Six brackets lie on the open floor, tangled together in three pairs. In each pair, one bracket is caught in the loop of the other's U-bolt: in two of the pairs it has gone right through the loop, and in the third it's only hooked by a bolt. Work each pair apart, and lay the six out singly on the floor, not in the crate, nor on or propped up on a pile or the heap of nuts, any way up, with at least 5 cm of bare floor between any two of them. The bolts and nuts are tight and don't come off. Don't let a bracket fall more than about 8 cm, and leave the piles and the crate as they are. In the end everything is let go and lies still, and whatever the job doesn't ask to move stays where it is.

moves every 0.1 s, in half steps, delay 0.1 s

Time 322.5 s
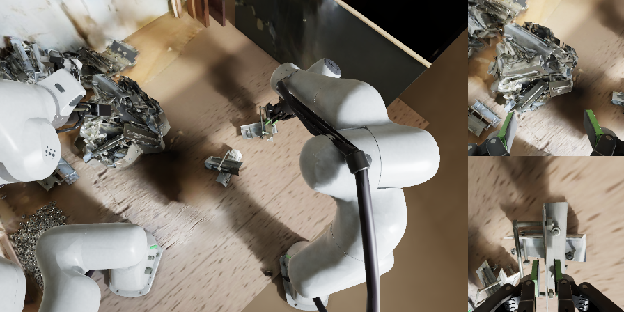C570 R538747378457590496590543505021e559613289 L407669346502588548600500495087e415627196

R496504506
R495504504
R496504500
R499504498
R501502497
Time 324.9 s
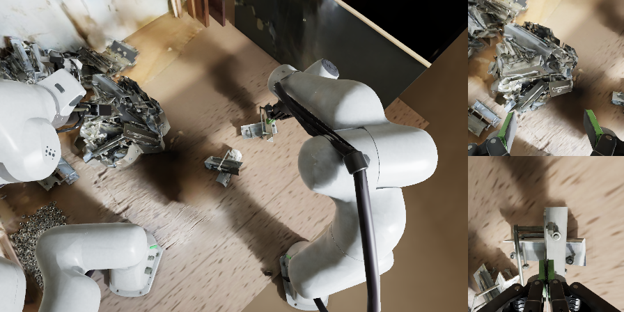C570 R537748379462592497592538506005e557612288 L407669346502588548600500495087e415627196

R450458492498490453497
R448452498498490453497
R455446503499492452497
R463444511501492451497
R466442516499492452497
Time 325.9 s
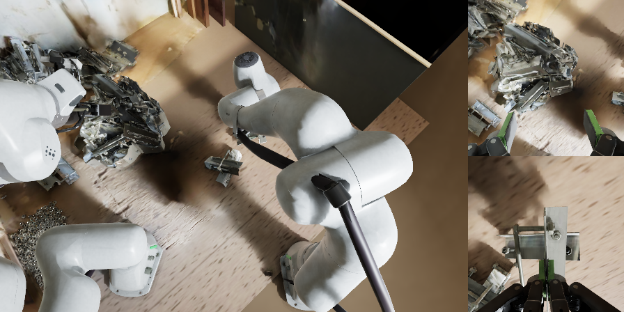C570 R524741373520598497596481521005e546611281 L407669346502588548600500495087e415627196

R521492535518486443497
R531490538516488450497
R543484544518488458497
R553476548518490463497
R564470547519490465497
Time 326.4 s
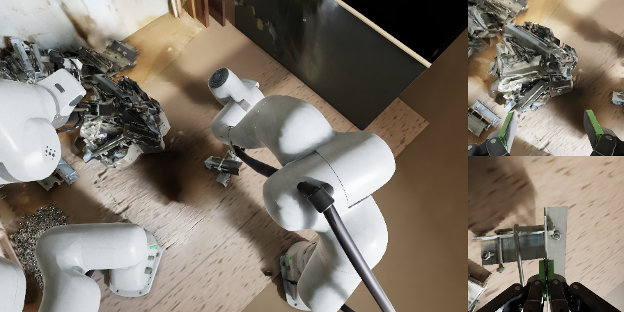C570 R528742373543590507586457527005e541612280 L407669346502588548600500495087e415627196

R565470540518492467497
R564472534519490469496
R565468529515490484497
R565464529510490498497
R550462527508492503497
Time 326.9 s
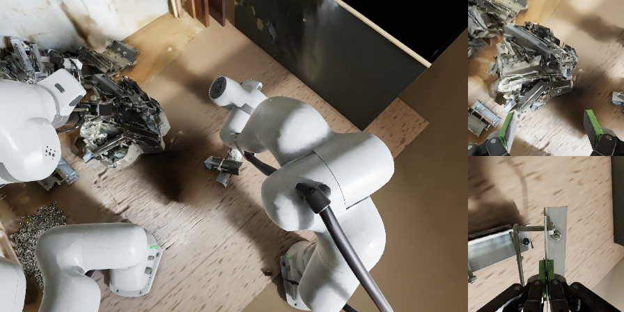C570 R539741376552584515579446529005e542612280 L407669346502588548600500495087e415627196

R550458527505490506497
R546458527504490509497
R544462528504488509497
R541464527503490507496
R531470529504492503497
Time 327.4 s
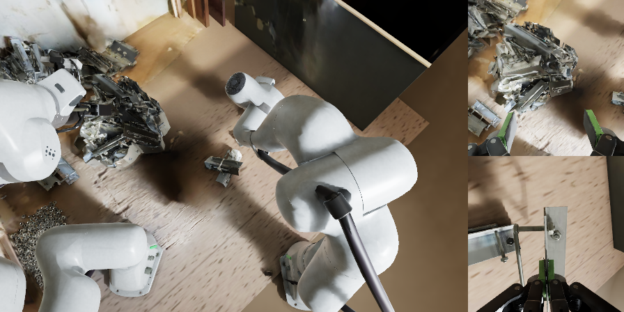C570 R546738377545588516582453531005e547609278 L407669346502588548600500495087e415627196

R522474534505494497497
R513476538505494496497
R511478541506494493497
R513478547506496493497
R513478547506496493497
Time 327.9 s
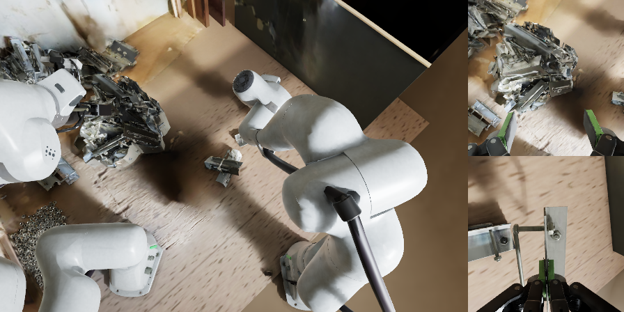C570 R547737378543589517583454532005e549608277 L407669346502588548600500495087e415627196

R513478547506496493497
R512480545506496493497
R512480545506496493497
R511480543506496493496
R511484541506496493497
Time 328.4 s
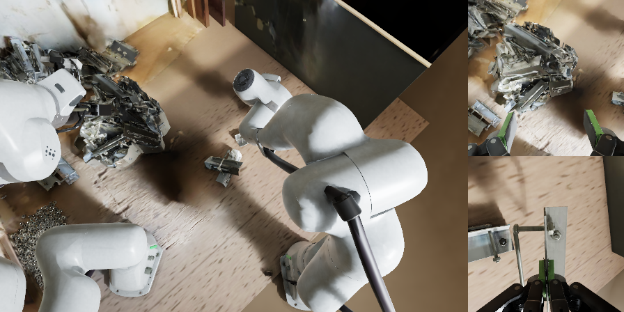C570 R548736380543588518582453532005e549608277 L407669346502588548600500495087e415627196

R509490529504498494497
R505498515
R500502504
R498502496
R497500495
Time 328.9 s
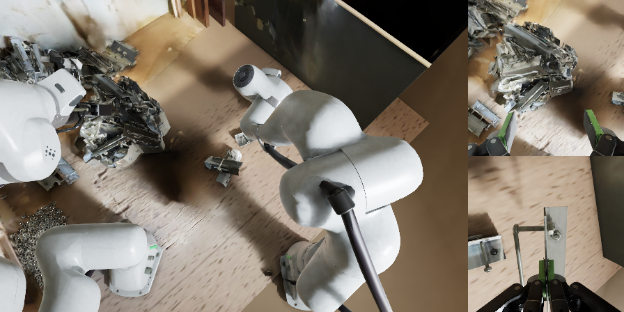C570 R549735384545587520580451533005e548609279 L407669346502588548600500495087e415627196

R500498496
R502496495
R503496496
R501496497
R501496497
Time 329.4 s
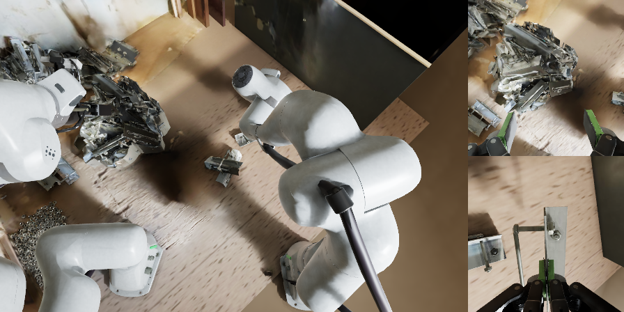C570 R549735384546587520580450533005e548609279 L407669346502588548600500495087e415627196

R498496496
R498498496
R521506479505506491497
R547514463507512481497
R562524449509516476497
R569534435508518474497
R572538431507518472497
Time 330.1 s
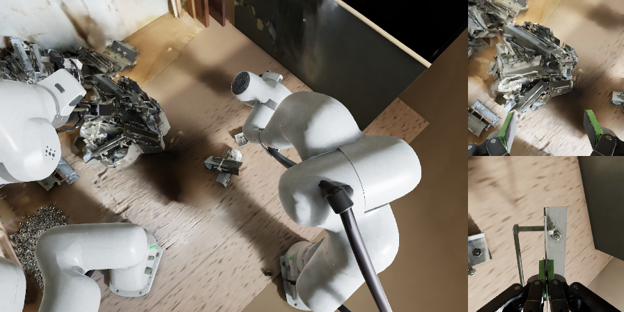C570 R557736380557580520576440524005e548609279 L407669346502588548600500495087e415627196

R570536432505518473497
R571538434504518471497
R573538435503518470497
R573538439503516470497
R575542438503516468497
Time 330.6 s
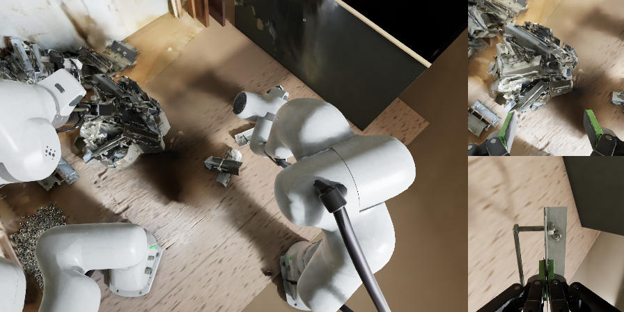C570 R571741369572568515567426512005e545611280 L407669346502588548600500495087e415627196

R575542438503518468497
R575542438503518468497
R566546447501516469497
R556546454500512471497
R547544463500510476497
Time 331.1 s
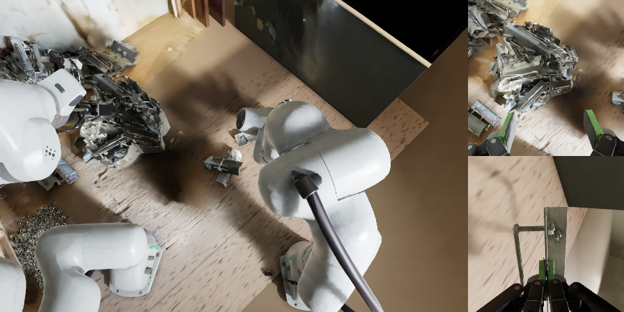C570 R583748360584554507554416504005e539616285 L407669346502588548600500495087e415627196

R537538471499508478497
R525532484499506485497
R516528492499502489497
R507524497499502494497
R505524496
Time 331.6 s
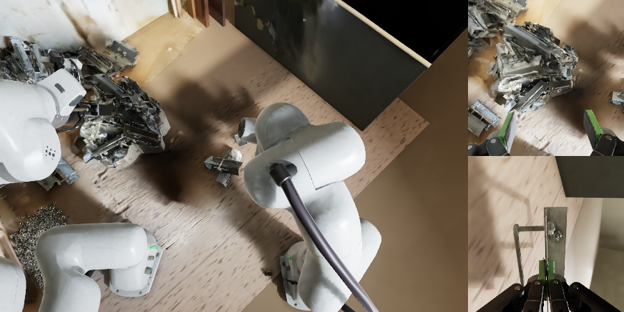C570 R587754357588547505547412502005e533622290 L407669346502588548600500495087e415627196

R502526495
R503528492
R503532492
R503528492
R504524494
